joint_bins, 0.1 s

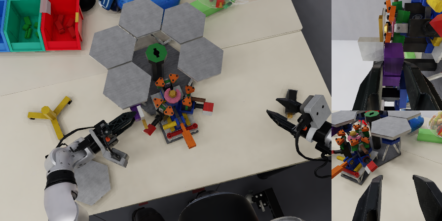R joints 14 -66 -47 -23 66 47 39, 266 -229 203, 75 56 -35, 57 -82 -6, 35. L joints -59 56 -58 45 49 -63 45, 339 97 133, 40 -92 4, 1 -4 -100, 21. Camera 83 70 929, 30 -7 -95, -22 -98 0

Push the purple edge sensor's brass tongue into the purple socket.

130 138 129 119 130 133 109 130 129 132 127 129 134 123 137 108
